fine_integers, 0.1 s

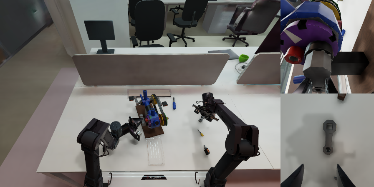R 397 -362 93, 33 -19 -93, -65 -75 -8, 49. L 347 54 126, 53 -85 -4, -5 2 -100, 17. Camera -120 72 890, 67 0 -74, -1 -100 0
39684,-36171,9301,28248,-10818,5829,4855,34695,5372,12574,-5983,19485,-18865,1690

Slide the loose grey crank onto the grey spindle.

41413,-38657,8178,26773,-10947,6861,4932,34548,5105,12758,-5668,19473,-19015,0
